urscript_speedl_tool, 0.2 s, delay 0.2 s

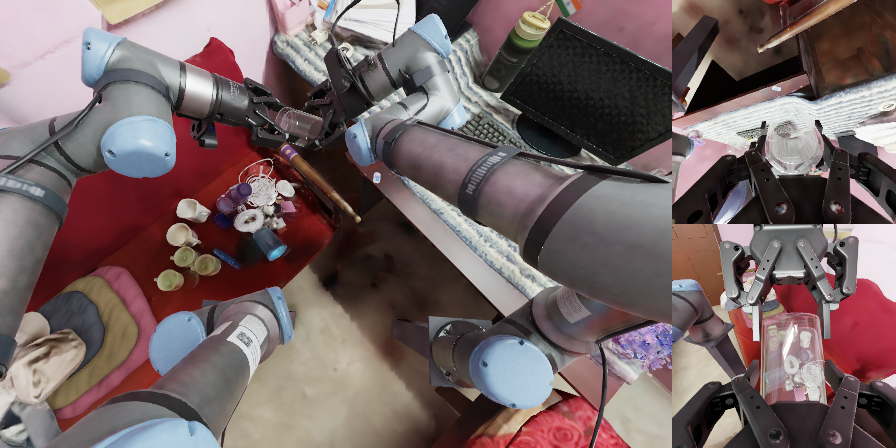R -93 511 376, -83 52 -23, -26 2 97, 81. L -111 475 371, 68 71 20, -27 0 96, 67. Camera 1074, -3 95 30, 100 3 0

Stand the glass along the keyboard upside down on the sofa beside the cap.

speedl(in_tool([0.033, 0.000, -0.077, 0.00, 0.00, 0.00]), a=5) # right
rq_move(16) # right
speedl(in_tool([-0.005, -0.002, -0.122, 0.00, 0.00, 0.00]), a=5) # left
rq_move(177) # left
